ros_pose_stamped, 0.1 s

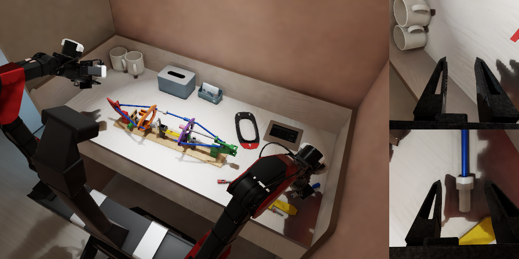R 394 -496 36, 40 -26 -88, -56 -83 0, 43. L 345 343 197, 70 4 -71, -64 -39 -66, 26. Camera -192 -428 854, 57 35 -74, 52 -85 0
right_pose: {position: {x: 0.3937, y: -0.4964, z: 0.0364}, orientation: {x: 0.927, y: -0.285, z: 0.235, w: 0.070}}
right_gripper: {position: 0.0432}
left_pose: {position: {x: 0.3453, y: 0.3428, z: 0.1973}, orientation: {x: -0.776, y: 0.504, z: -0.307, w: 0.225}}
left_gripper: {position: 0.0263}

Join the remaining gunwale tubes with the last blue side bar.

right_pose: {position: {x: 0.3944, y: -0.4981, z: 0.0263}, orientation: {x: 0.928, y: -0.282, z: 0.232, w: 0.073}}
right_gripper: {position: 0.0443}
left_pose: {position: {x: 0.3453, y: 0.3428, z: 0.1972}, orientation: {x: -0.776, y: 0.504, z: -0.307, w: 0.224}}
left_gripper: {position: 0.0255}
